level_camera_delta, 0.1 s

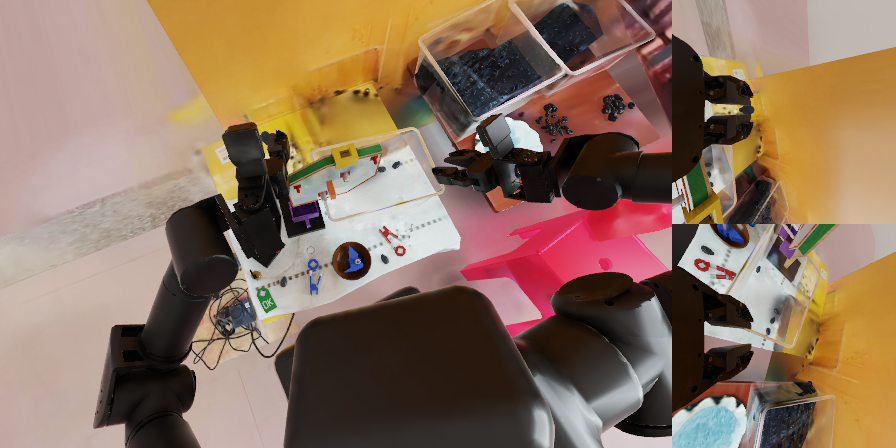R 275 741 363, -42 77 48, 75 0 66, 29. L -138 580 340, -12 48 87, 99 -5 16, 16. Camera 900, 1 96 27, 100 -1 0

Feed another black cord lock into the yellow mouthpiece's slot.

R500500500500500500501 L534466489518496505484
